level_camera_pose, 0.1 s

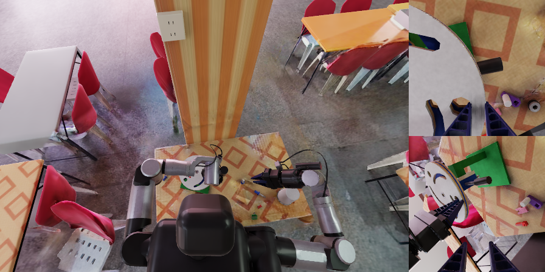R 242 968 263, -72 65 22, 50 72 -48, 24. L 26 1073 302, 5 98 19, 91 4 -41, 16. Camera 1314, -2 88 48, 100 2 0
R561742316428565522550572452024 L507768326505598519591504459016

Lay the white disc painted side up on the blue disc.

R561742316428565522550572452027 L507768326505598519591504459000
